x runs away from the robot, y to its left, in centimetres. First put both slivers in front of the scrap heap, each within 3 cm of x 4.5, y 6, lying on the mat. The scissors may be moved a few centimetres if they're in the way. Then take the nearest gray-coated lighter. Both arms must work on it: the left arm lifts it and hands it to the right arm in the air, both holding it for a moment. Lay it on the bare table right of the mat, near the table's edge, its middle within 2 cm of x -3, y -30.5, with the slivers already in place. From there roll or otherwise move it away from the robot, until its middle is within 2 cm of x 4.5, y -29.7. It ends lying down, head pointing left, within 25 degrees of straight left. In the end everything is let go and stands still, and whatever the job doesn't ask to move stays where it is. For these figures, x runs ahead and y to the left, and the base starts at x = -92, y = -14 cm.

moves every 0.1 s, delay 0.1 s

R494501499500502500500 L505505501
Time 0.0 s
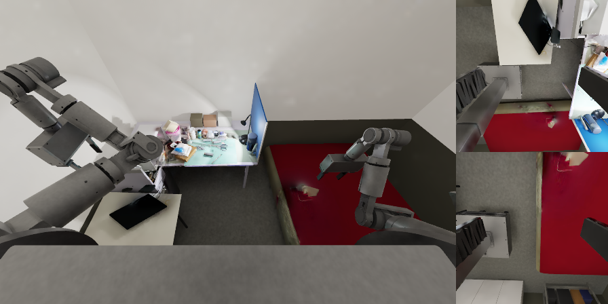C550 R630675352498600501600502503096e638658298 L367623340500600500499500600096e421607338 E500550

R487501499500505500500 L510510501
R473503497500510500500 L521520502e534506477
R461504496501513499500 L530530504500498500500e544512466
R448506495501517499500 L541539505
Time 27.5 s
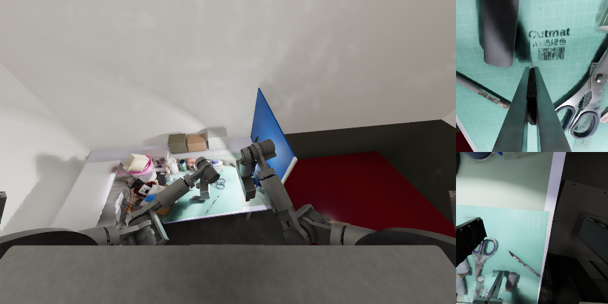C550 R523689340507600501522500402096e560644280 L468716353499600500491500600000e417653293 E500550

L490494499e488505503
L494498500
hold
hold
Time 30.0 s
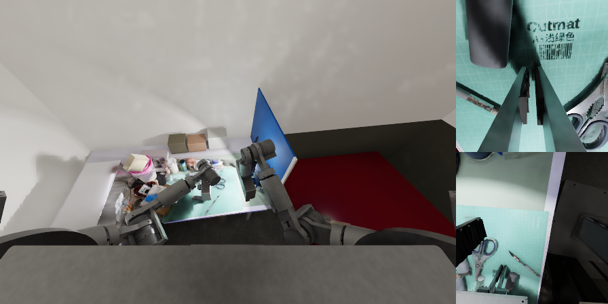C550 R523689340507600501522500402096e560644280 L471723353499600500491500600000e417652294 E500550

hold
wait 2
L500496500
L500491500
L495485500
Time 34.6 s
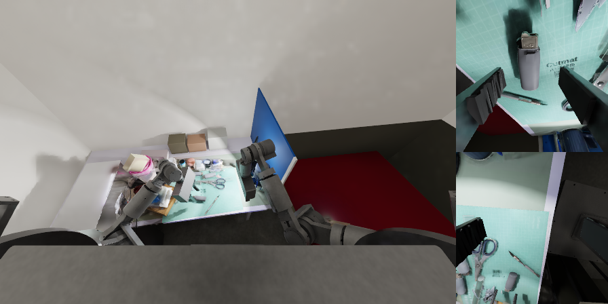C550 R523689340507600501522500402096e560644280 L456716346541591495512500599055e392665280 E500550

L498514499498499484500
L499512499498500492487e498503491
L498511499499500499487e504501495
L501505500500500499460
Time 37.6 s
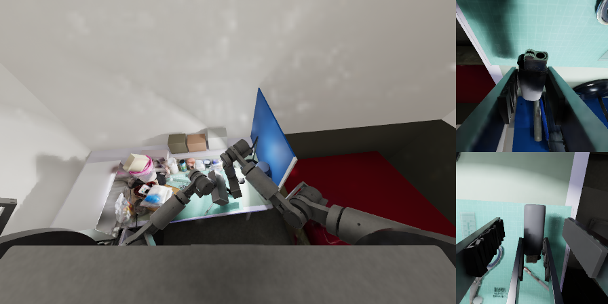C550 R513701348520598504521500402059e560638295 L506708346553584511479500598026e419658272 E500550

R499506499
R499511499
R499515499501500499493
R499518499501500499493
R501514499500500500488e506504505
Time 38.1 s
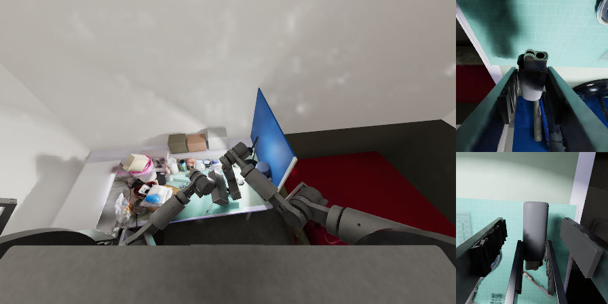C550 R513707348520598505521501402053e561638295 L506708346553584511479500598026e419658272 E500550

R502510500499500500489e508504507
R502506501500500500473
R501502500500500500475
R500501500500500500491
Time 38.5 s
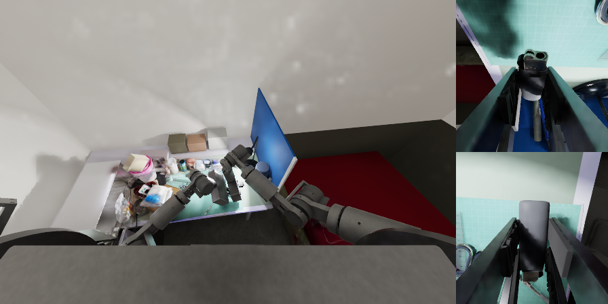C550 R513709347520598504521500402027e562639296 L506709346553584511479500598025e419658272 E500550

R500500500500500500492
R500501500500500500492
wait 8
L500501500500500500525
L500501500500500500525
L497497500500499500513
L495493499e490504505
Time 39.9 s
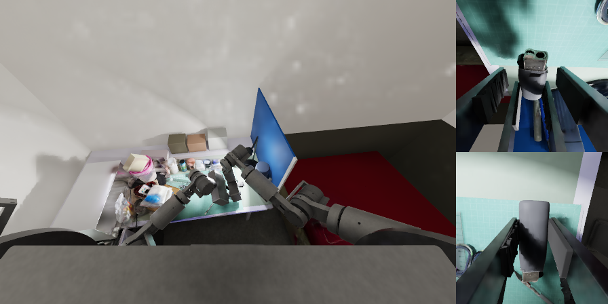C550 R513709347520598504521500402027e563640296 L506708346553584512479500598049e419658273 E500550

R506501499 L490485498e488505506
R512502499e513511503 L484479498
R525504498e524520500 L485477497
R537505498 L485476497
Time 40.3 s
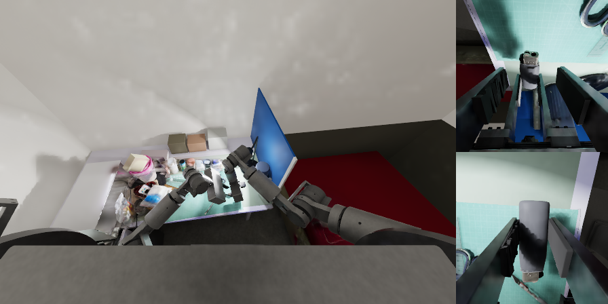C550 R519709347520598504521500402027e569644295 L500699345553584512479500598049e416659273 E500550

R543508495 L489484498
R548509495 L494491499
R537518497 L497496500
R524525498
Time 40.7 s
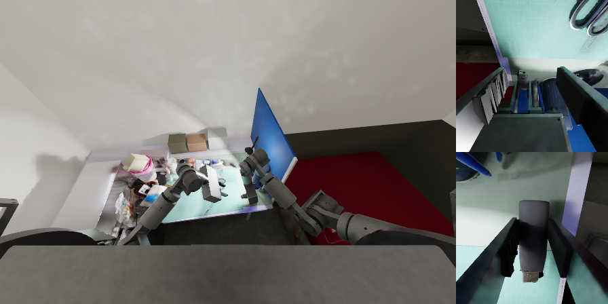C550 R537714345520598505521500402027e581654292 L497694344553584512479500598049e415660273 E500550

R512521498
R504517499 Le495502505
R501511499 Le494502505
R501508499
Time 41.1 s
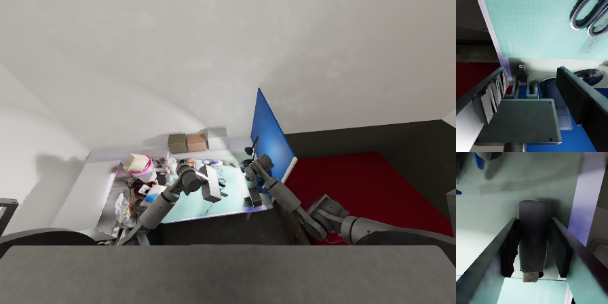C550 R540721345520598504521500402027e585657290 L497694344553584512479500598049e414660273 E500550

R500505500500500500519
R500501500500500500519
R500500500500500500505
hold
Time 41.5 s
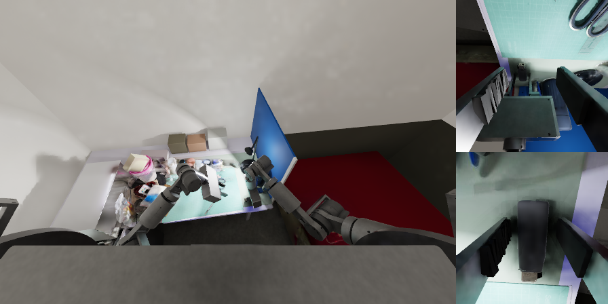C550 R540723345520598504521500402045e585657289 L497694344553584512479500598049e414660274 E500550

hold
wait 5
R497500500
R493500500
R489500501501500500500
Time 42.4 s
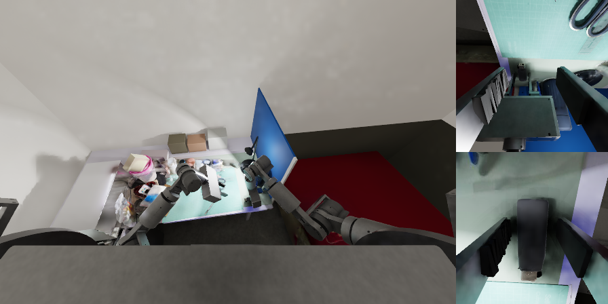C550 R538723345520598505521500402045e584656290 L497694344553584512479500598049e414660274 E500550

R488499502
R490499508504500501500
R493499515506500501500
R495499518506500500500
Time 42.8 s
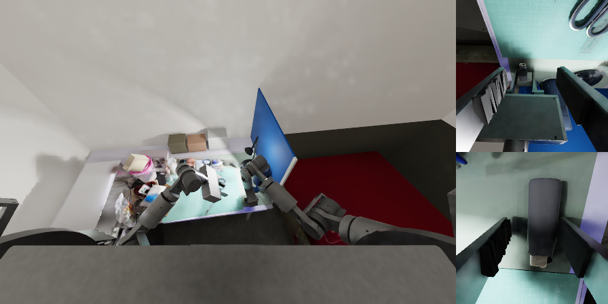C550 R534722349519598511521507402045e582655291 L497694344553584512479500598049e414660274 E500550

R495499521507500501500
R496499521507500501500
R497499521507501500500
R496498520508501501500
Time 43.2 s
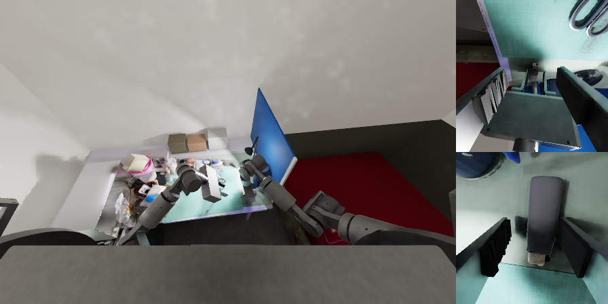C550 R533722358518596520520517403045e581654292 L497694344553584512479500598049e414660274 E500550

R495498520507500501500
R497500514505500500500
R499500509503501500500
R499500504
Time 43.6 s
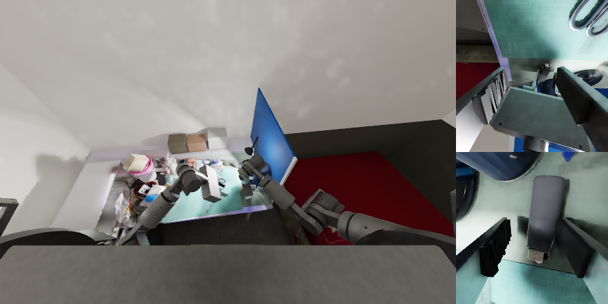C550 R531721364518594528519524405046e581653293 L497694344553584512479500598049e414660274 E500550

hold
hold
hold
R501494498
R501488495
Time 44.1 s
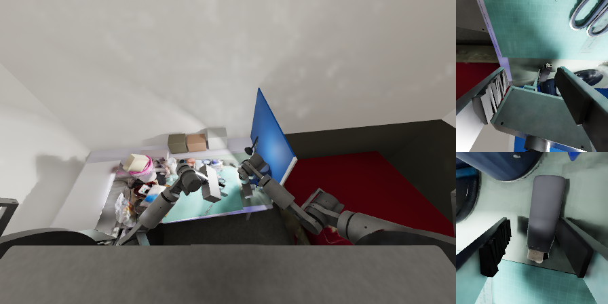C550 R531719364518594528519525405046e581653293 L497694344553584512479500598049e414660274 E500550

R498476489
R497466483
R493464478
R490464476
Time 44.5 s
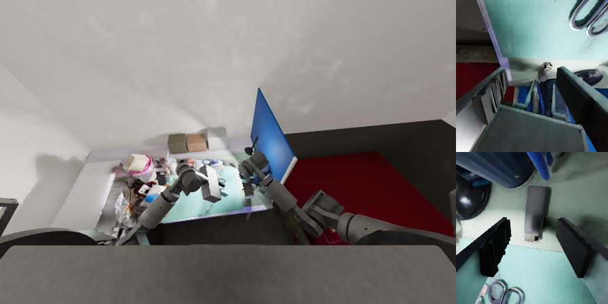C550 R530706357518594528519525405046e580654291 L497694344553584512479500598049e414660274 E500550

R492475483
R495486490
R498494495
hold
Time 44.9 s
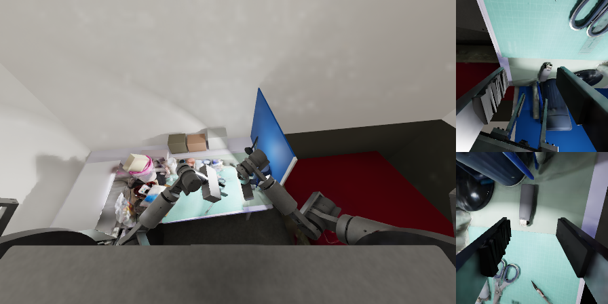C550 R528698352518594528519525405046e578653289 L497694344553584512479500598049e414660274 E500550

hold
hold
hold
hold
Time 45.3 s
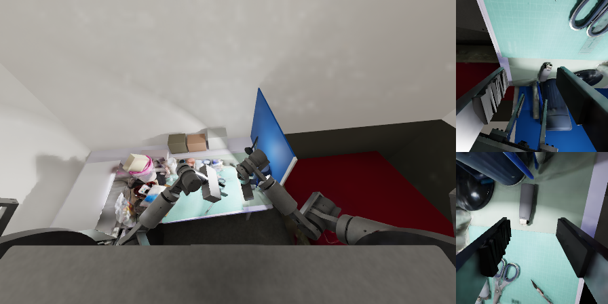C550 R528698352518594528519525405046e577653289 L497694344553584512479500598049e414660274 E500550

hold
hold
hold
hold
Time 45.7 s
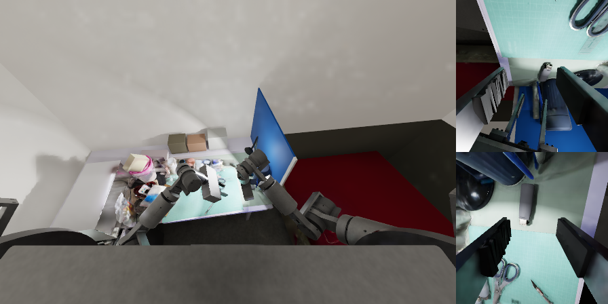C550 R528698352518594528519525405046e577653289 L497694344553584512479500598050e414660274 E500550

hold
hold
hold
hold
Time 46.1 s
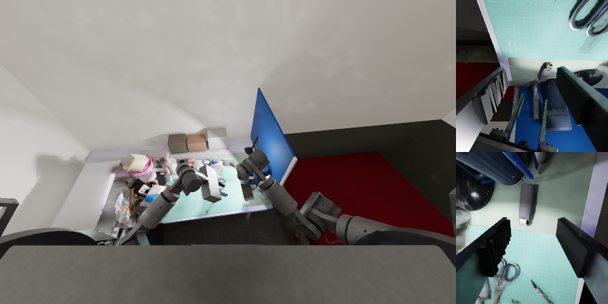C550 R528698352518594528519525405046e577653289 L497694344553584512479500598050e414660274 E500550

done
